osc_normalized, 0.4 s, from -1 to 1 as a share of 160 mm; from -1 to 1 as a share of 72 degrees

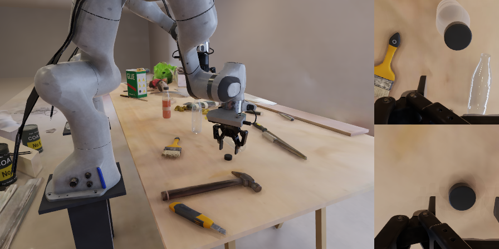R 500 -314 42, 1 1 -100, -53 85 0, 64. L 511 -25 239, -1 -14 -99, 100 -5 0, 87. Camera 33 -1018 450, 35 87 -34, 93 -37 0

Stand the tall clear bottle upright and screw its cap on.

[-0.003, 0.003, -0.090, 0.004, 0.005, 0.006, -0.48, -0.003, 0.003, 0.008, 0.000, 0.000, 0.000, -0.99]
